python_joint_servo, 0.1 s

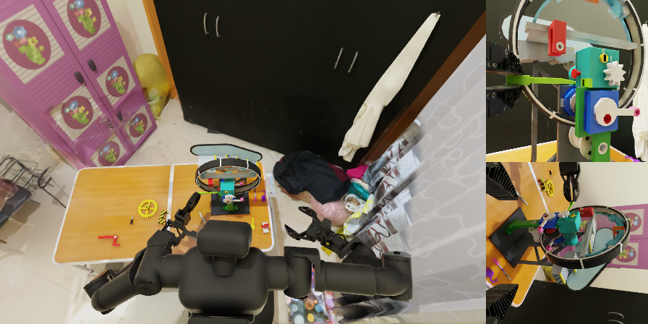R joints -32 -102 96 -115 -52 -50 13, 301 -275 328, 61 75 -26, 77 -63 1, 105. L joints 22 50 -24 -116 -58 12 22, 418 178 267, 90 -44 0, 0 0 -100, 14. Camera -142 -42 1521, 52 -1 -85, 2 -100 2
right.servo_j([-0.564, -1.782, 1.668, -2.011, -0.911, -0.879, 0.219])
right.gripper.move(0.105)
left.servo_j([0.379, 0.876, -0.424, -2.031, -1.007, 0.204, 0.379])
left.gripper.move(0.014)

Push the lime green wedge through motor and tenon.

left.servo_j([0.374, 0.870, -0.429, -2.030, -1.014, 0.204, 0.376])
left.gripper.move(0.000)
